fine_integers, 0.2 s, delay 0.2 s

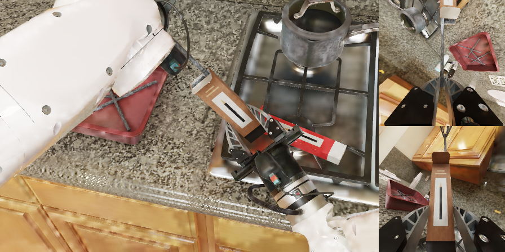R 533 -31 145, 78 56 26, 37 -76 53, 46. L 548 114 374, 79 8 -61, -46 74 -50, 7. Camera -13 -19 839, 60 9 -79, 6 -100 -7
53349,-3062,14482,-15562,-10667,-24662,4559,54771,11447,37424,-8517,20722,-3167,654

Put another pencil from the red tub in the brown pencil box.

53349,-3057,14504,-15569,-10662,-24674,3112,54594,8183,32740,-8535,20715,-3169,0
